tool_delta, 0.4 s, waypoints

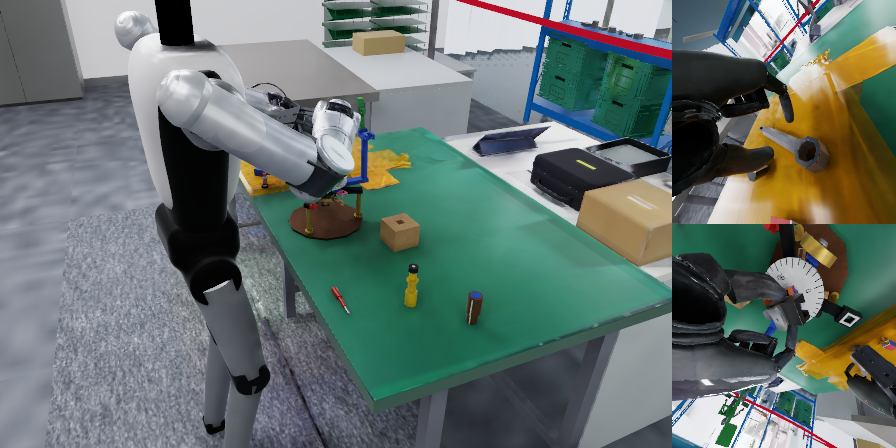R -42 577 1331, -18 98 7, 26 -2 97, 28, tips 70 133 65, 40 134 143, 26 99 68, 2 107 72, -20 113 68. L -65 716 1654, 2 99 17, -99 0 12, 40, tips 54 -121 96, 5 -136 149, -8 -97 68, -29 -99 69, -49 -97 67. Camera 768, 0 51 86, 100 0 0

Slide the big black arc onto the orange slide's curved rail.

R492500500500479499472t500500500i500500500m500500500r500500500 L500500500500500500504i500500500l500500500
